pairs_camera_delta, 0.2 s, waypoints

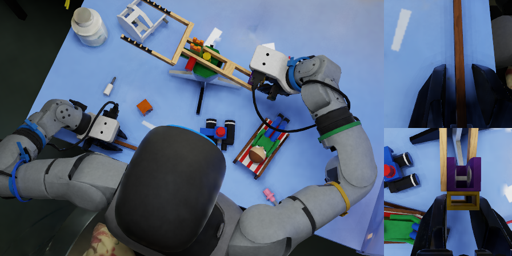R 149 -94 920, -46 2 89, 38 -90 22, 20. L -166 34 1011, 66 40 64, -34 91 -22, 25. Camera 1008, 0 -22 -98

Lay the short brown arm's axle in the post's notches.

R: position x=+0 y=+0 z=+0 grip=-20 | L: position x=+0 y=+0 z=+0 rotation rx=+0.0 ry=+0.1 rz=-0.1 grip=-4
